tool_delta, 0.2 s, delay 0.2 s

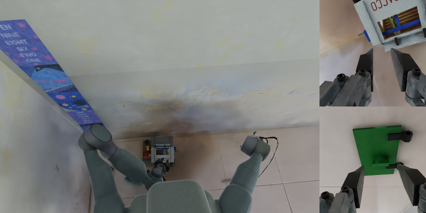R 723 1534 358, 49 87 11, -21 -1 98, 45. L 27 1297 229, 22 83 50, -91 -1 41, 22. Camera 1572, -1 91 41, 100 1 0

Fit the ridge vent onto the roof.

R500502512500500500501 L500500500500500500499
